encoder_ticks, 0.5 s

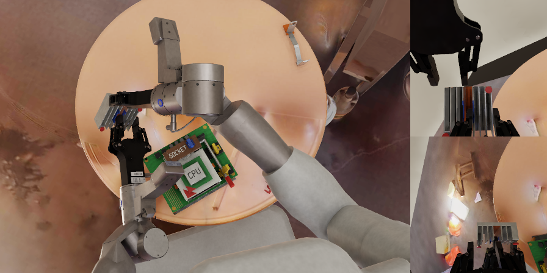R joints 20 -4 -29 -89 96 43 -65, 454 94 294, 33 56 -76, -15 -76 -63, 34. L joints -11 28 74 -78 -2 0 58, 436 101 218, 98 -17 -5, -16 -76 -62, 29. Camera 113 32 1304, 22 -7 -97, -30 -95 0
2275,2008,1721,1040,3136,2536,1311,34,1918,2371,2890,1166,2029,2044,2709,29

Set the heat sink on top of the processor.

2268,2275,1701,920,3245,2740,1502,33,1917,2503,2893,908,1958,2215,2581,16
